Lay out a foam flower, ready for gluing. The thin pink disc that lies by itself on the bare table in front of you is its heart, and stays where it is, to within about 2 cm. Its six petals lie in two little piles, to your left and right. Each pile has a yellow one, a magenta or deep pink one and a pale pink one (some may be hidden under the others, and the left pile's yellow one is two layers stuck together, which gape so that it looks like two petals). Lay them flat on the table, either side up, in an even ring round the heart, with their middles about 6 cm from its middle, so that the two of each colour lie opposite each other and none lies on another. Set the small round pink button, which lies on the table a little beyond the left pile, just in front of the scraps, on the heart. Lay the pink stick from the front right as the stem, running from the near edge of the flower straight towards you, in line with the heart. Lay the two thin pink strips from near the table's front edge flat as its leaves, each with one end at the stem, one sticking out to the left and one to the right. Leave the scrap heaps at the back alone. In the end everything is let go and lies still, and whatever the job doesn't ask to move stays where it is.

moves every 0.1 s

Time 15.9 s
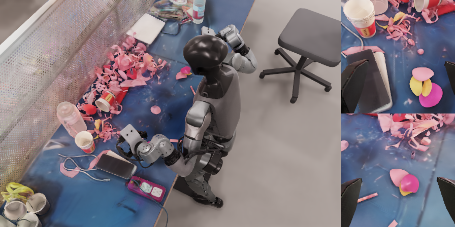C558 R522744493417555494497508600082e585737470 L452742378447559560573497568082e508742351

R500501500500497499500
R499503501500495498500
R498507501501488496500
R497510502501483494500
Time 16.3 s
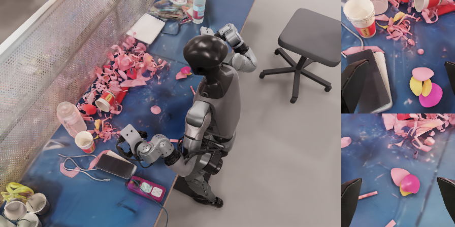C558 R522745493419557486489508599082e585735472 L452742378447559560573497568082e508742351

R496514503502476491500e505474517
R496516504503472490500e502470522
R493518501503466490494
R492519502504464491494
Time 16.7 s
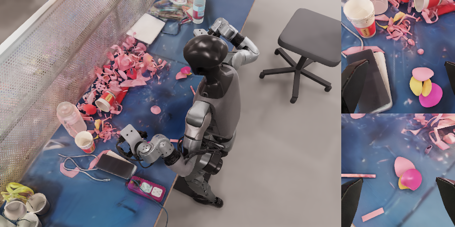C558 R521751493436567463456507589078e583726480 L452742378447559560573497568082e508742351

R493522503507460489492
R496525504509459488494
R496526503511457490495
R495527501510457492500
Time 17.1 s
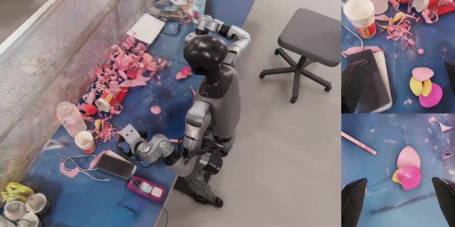C558 R519760494469580449418505557071e572717490 L452742378447559560573497568082e508742351

R497527502512457493500
R500529502513457493500
R503529504514459494500
R504528505514461495500
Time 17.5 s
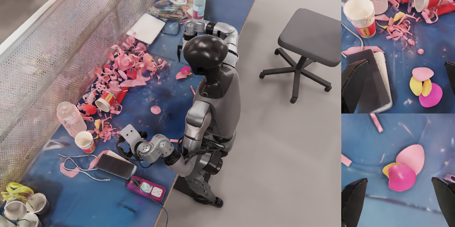C558 R517769495499589454400503508070e559715494 L452742378447559560573497568082e508742351

R503524505513464498500
R500520506512467500500
R498514506511472503500
R496510507509476504500e487497501
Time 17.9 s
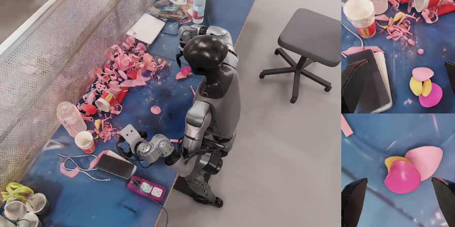C558 R519777496515594469405505469070e552719494 L452742378447559560573497568082e508742351

R496505506507483504500e490492501
R497503504504488502500
R501502503502494501500
R497498503502498502500
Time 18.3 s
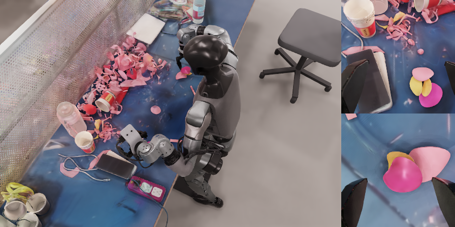C558 R519779497517595475410505456070e549718494 L452742378447559560573497568082e508742351

R496496502
R496496502
R496496502
R496496502
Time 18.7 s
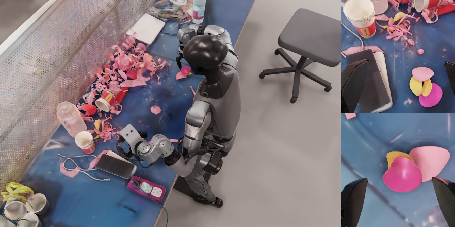C558 R519779498517596476410505456070e550718494 L452742378447559560573497568082e508742351

R496496502
R497497501
R498498501
hold
